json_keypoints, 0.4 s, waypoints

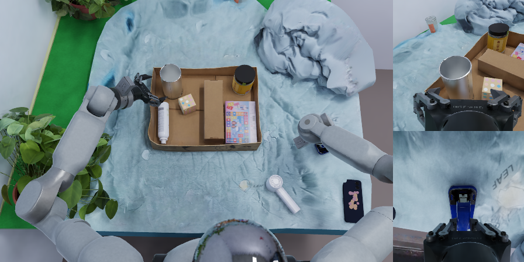R 506 -481 41, 19 -55 -82, 95 31 1, 25. L 676 203 170, 57 -55 -61, -77 -61 -17, 100. Camera 4 60 1302, 40 0 -92, 1 -100 0
{"right": {"points": [483.3, -415.5, 139.0, 484.4, -487.9, 40.8, 526.9, -474.0, 41.1]}, "left": {"points": [607.5, 268.9, 243.2, 628.9, 165.8, 159.8, 722.2, 239.4, 179.8]}}

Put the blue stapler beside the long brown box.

{"right": {"points": [482.4, -415.6, 138.8, 488.0, -486.5, 40.5, 521.9, -475.3, 40.8]}, "left": {"points": [611.7, 289.7, 210.5, 637.9, 176.8, 142.1, 724.1, 262.8, 141.5]}}
